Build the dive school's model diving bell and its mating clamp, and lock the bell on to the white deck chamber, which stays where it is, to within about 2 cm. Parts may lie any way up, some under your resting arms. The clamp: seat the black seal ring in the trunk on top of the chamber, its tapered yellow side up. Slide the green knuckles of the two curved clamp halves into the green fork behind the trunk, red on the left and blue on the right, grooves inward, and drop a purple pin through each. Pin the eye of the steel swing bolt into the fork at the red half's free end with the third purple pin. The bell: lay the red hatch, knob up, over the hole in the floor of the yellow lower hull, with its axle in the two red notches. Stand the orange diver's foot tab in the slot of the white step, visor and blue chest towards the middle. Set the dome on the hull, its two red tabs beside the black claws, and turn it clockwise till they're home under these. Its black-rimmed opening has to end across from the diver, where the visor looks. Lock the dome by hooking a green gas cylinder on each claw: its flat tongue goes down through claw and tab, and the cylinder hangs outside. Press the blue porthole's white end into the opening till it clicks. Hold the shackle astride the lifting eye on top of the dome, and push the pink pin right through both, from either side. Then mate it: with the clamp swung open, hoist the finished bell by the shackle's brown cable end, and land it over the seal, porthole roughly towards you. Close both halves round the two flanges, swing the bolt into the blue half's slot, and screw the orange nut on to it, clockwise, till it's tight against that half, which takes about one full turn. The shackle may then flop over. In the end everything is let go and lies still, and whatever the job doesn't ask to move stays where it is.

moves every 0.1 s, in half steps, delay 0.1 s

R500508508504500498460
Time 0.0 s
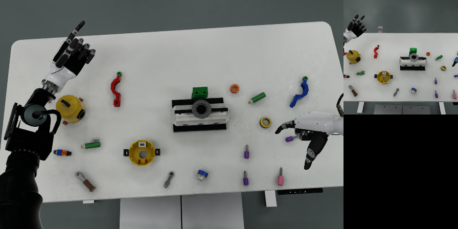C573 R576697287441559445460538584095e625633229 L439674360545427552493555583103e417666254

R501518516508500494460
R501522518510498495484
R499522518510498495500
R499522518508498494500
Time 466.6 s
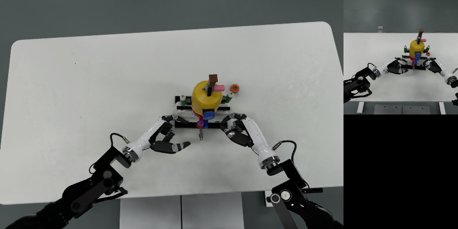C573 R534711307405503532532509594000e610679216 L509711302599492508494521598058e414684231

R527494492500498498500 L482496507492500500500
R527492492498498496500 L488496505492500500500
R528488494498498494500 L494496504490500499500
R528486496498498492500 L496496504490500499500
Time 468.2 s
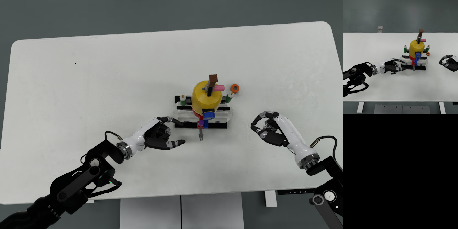C573 R554701304405517527528508596000e623659211 L506710301599492510495547588057e411681233

R522490495498498494500 L500496504494500500500
R520490495500498494500 L500494504494500500500
R522486495500498494500 L498496502490500499500
R526484496498498494500 L498494504490500499500
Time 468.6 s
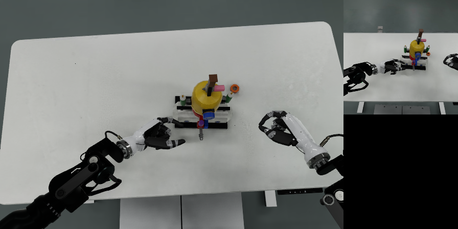C573 R558698303406521526528507596000e625654210 L506711301599493510496553585057e411681234

R526486496498498492500 L498496504492500500500
R526486496498498492500 L500496504492500498500
R526484496498498494500 L498498504490500499500
R526484496498498492500 L500496502490500499500
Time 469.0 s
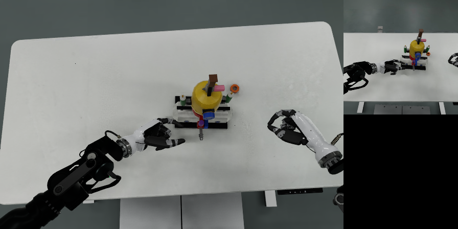C573 R563695303406526524527506596000e627647209 L506711301599493510496559580057e411680235

R520490495498498494500 L500494504492500500500
R520488495498498494500 L500496504492500498500e493484516
R524488497498498494500 L498496504492500498500e493482518
R526486498498498492500 L494500504492500502500
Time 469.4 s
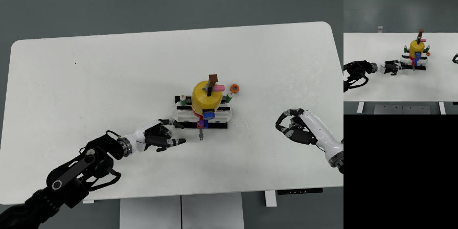C573 R567692302407529523525506596000e628641208 L506710301599492510498565576057e411679237

R528486496498498492500 L496500504490500501500
R528484496498498492500 L498498504490500499500
R528486496498498492500 L500496506492498500500
R528486496498498492500 L500496504490500499500e495480518
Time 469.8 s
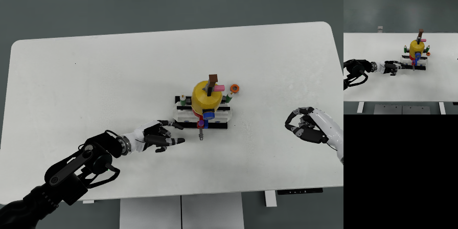C573 R573688301408534521524506597000e628633208 L506711301599493511497571571057e410676239

R522490495498500494500 L500496502492500498500e493476520
R522490497498500494500 L496496506494500500500
R524488497498498494500 L496498504492500502500
R528486498498498492500 L498498504492500500500
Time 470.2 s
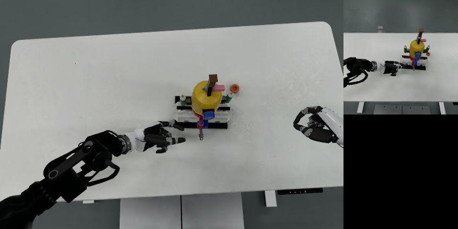C573 R577686301409537520523506597000e628627208 L506710300599493510499575566057e410674242

R528486496498498492500 L498498506490498499500
R526486496498498492500 L500498504490500499500e495476520
R528486496498498492500 L500496504490500499500e495470524
R528484496498498492500 L496496506492500500500
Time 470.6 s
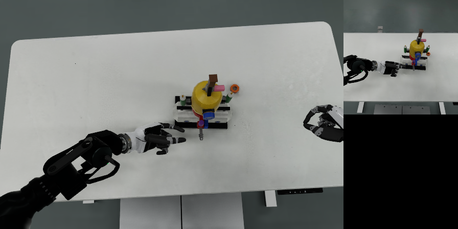C573 R581683300411541518522505597000e627619208 L506710300599493511499580560057e410672244

R524490497498498492500 L496496506
R522488497498498492500 L498498502492500500500
R524486497498498494500 L500496502490500499500e497476518
R526484498498498492500 L500496504490500499500e497472522
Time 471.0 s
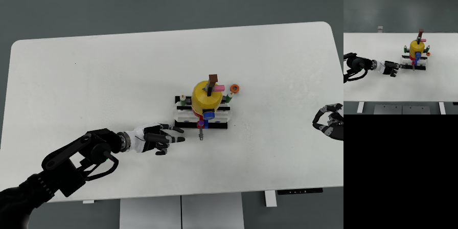C573 R586680299412545516521505598000e624611209 L506710299599493511500584555057e409670246

R526484498498500492500 L496496508492500502500
R526480498500498492500 L498496506492500500500
R526480498500498492500 L500498502492500500500
R526480500500498492500 L500496502490500497500e501476518
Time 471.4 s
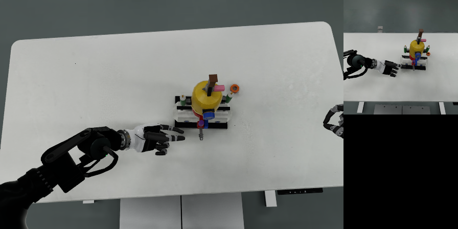C573 R591677298414549515520506598000e621605210 L506711300599494511500587549057e410666249

R520484501500498494500 L500494504492500498500e499472520
R522484501498498494500 L496496508496500502500
R524484497498498494500 L498496506492500500500
R526480500500498492500 L500498502490500499500
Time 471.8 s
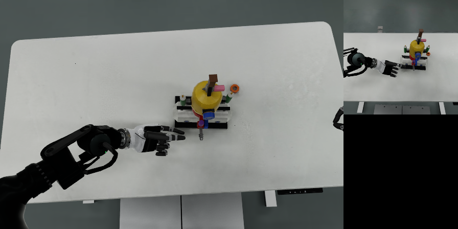C573 R596674298416553513519506598000e619601210 L506710299599494512501590543057e410663251

R524480499500498492500 L502496502490500499500e503478516
R524480499500498492500 L502494504490500499500e503472520
R526482498500498494500e501500488 L498494508492500500500
R526480498500498494500e503504486 L498496506492500500500
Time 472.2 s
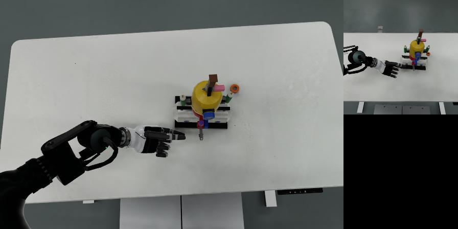C573 R601671297419557511518506598000e618599209 L506710299599494512501594535057e411660254

R516478505502498496500 L500498502494500500500
R506486504 L504494500482500497500e511476521
R502496502 L506494498466500496500e520470529
L516488503476502499500
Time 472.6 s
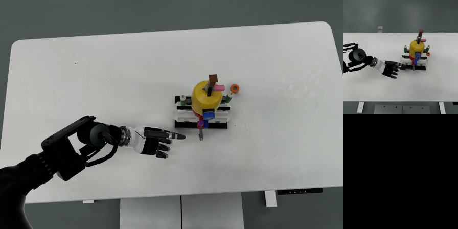C573 R604669297420559511517505598000e618599208 L506710298599495513503598519057e413658256

L526484502486502499500
Re507510490 L526486498488500497500
Re507512488 L528486502494500498500e521474521
R496494504 L528488502e521468523
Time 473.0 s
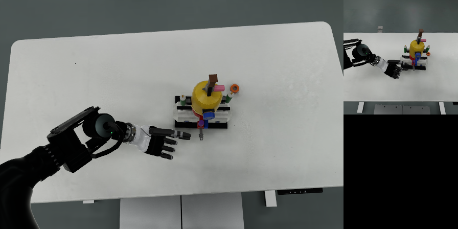C573 R604669297420559511517506598000e618600207 L511709297599495513504599510057e416656260

L520488505
L520490501502496500500
L524492499500490500500
L530492498500480498500e502490504
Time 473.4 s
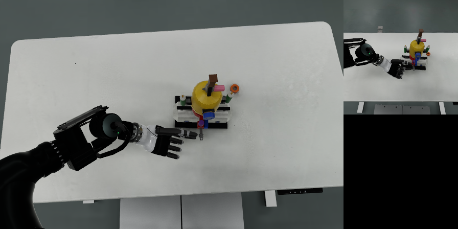C573 R604669297420559511517505598000e619600207 L515707298599495515503599511057e419652262

L528496498500472498500e496496500
L516498495500480502500
L516496499500478500500
Re506510492 L518498505500472500500
